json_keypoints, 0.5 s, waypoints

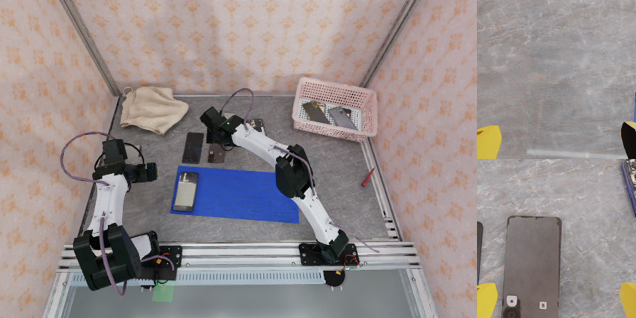R 440 56 81, 54 1 -84, -6 -100 -5, 90. L 270 365 109, 49 4 -87, 8 -100 0, 86. Camera -166 27 945, 50 -2 -86, -1 -100 2
{"right": {"points": [375.4, 55.3, 182.2, 443.0, 111.1, 83.6, 436.1, 1.6, 78.0]}, "left": {"points": [211.5, 360.4, 214.2, 274.2, 312.2, 109.6, 265.2, 417.7, 109.1]}}

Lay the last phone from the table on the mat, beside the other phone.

{"right": {"points": [422.2, -31.7, 206.5, 473.9, 30.9, 102.3, 483.0, -79.3, 99.3]}, "left": {"points": [211.0, 360.3, 215.1, 273.4, 312.4, 110.3, 264.5, 417.0, 109.9]}}
